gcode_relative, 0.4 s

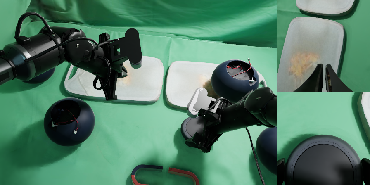R 352 -86 39, 16 45 -88, 94 -33 1, 91. L 403 132 171, 48 -32 -81, -87 -30 -40, 3. Camera 18 17 615, 59 11 -80, 18 -98 0

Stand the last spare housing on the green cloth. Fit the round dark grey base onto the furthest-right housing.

T1 G91 G1 X20.5 Y-10.8 Z43.1 A0.5 B-0.4 C-7.8 S86.0
T2 G91 G1 X8.2 Y-40.1 Z-5.5 A-6.2 B2.3 C2.6 S2.6
